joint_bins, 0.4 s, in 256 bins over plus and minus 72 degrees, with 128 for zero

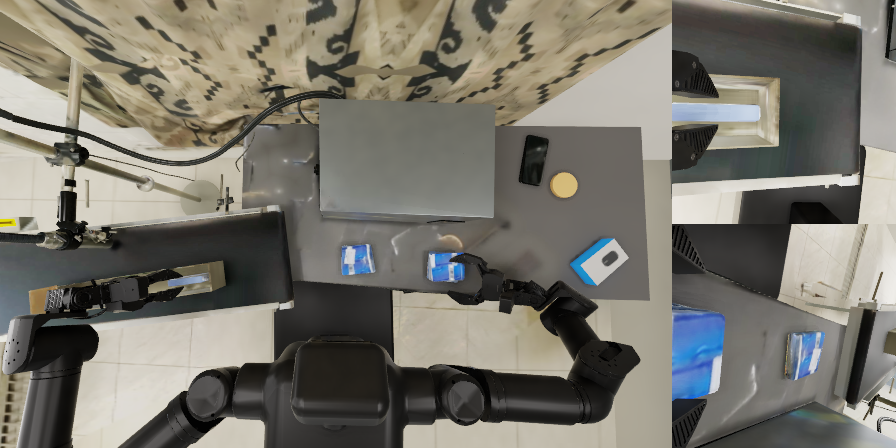R joints 101 -84 -39 -77 -24 -71 34, 184 -366 65, 12 82 -55, 97 1 24, 107. L joints 105 48 100 -127 29 1 -78, 185 439 223, 5 -35 -94, -99 -14 0, 25. Camera 303 4 1089, 5 -1 -100, 0 -100 1

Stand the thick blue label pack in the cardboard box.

131 138 100 116 110 168 174 255 128 128 128 128 128 128 128 63
